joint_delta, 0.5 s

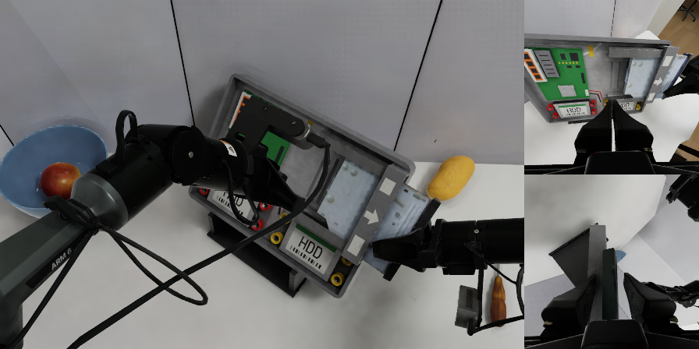R joints -4 111 -61 76 66 93, 368 -129 170, 17 88 -44, -65 44 62, 43. L joints -29 106 -89 -21 39 22, 424 30 243, 44 -48 -76, -64 -76 11, 0. Camera 28 19 774, 61 5 -79, 6 -100 -2

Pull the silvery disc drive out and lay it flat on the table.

R500499504497494503495
